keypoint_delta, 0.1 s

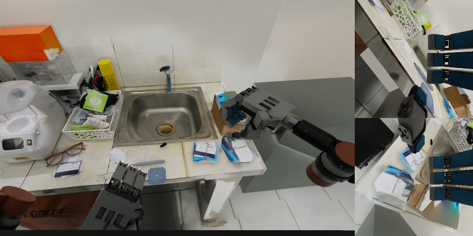R 190 447 381, -19 98 1, 10 3 -99, 22, tips -99 -67 135, -92 -101 129, -68 -119 127, -41 -132 121. L -143 569 242, -12 61 79, 0 -79 61, 13, tips -101 73 131, -86 95 121, -60 109 119, -33 122 111. Base. Head 0 46. Camera 605, 0 72 70, 100 0 0

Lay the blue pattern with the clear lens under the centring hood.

R500500500500500504500500495t500500500i500500500m500500500r500500500 L525518499497483509496493507t500500500i500500500m500500500r500500500 B500500500
